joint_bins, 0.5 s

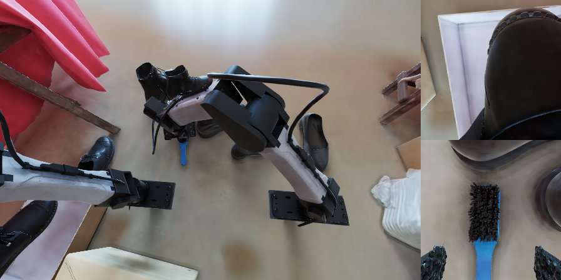R joints 64 138 93 -29 14 50, 261 174 95, 35 12 -93, 21 -98 -4, 71. L joints 124 103 73 -51 -6 -41, -217 538 223, -17 7 -98, 27 96 2, 3. Camera -78 -1 719, 44 8 -89, 9 -100 -4

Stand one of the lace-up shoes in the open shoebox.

131 135 138 124 130 130 196 134 133 134 124 124 131 0
